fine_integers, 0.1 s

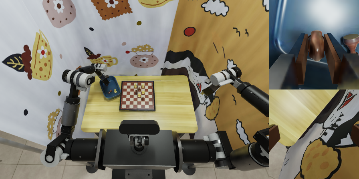R 376 -446 409, 28 -1 -96, 63 -75 20, 74. L 653 310 77, 13 -16 -98, -77 -63 0, 16. Camera -131 2 1222, 53 3 -85, 2 -100 -2
37588,-44587,40873,28093,10632,4030,7400,65336,30982,7691,27448,-12998,2899,1599

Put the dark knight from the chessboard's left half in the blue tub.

37588,-44586,40873,28093,10633,4030,7400,65360,30994,6292,27466,-12987,2892,0
